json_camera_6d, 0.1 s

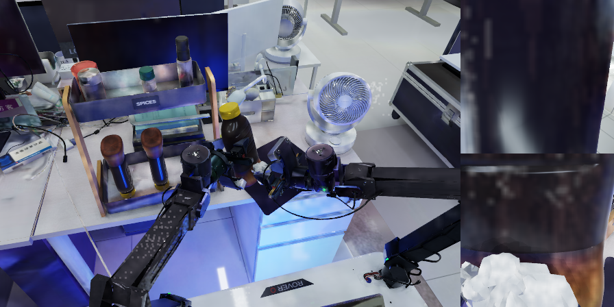R 85 48 849, -79 -11 60, 54 -59 61, 44. L 16 -35 819, 53 -58 62, -81 -11 58, 56. Camera 867, 0 -73 -69
{"right": {"position": [0.085, 0.048, 0.849], "rotation": [-0.287, -0.804, -0.521, 0.538, -0.585, 0.607], "gripper": 0.044}, "left": {"position": [0.016, -0.035, 0.819], "rotation": [0.265, 0.810, 0.523, -0.806, -0.111, 0.581], "gripper": 0.056}}

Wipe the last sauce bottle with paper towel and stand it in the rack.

{"right": {"position": [0.092, 0.063, 0.861], "rotation": [-0.294, -0.803, -0.519, 0.546, -0.586, 0.598], "gripper": 0.000}, "left": {"position": [0.017, -0.034, 0.820], "rotation": [0.289, 0.815, 0.503, -0.795, -0.089, 0.600], "gripper": 0.016}}
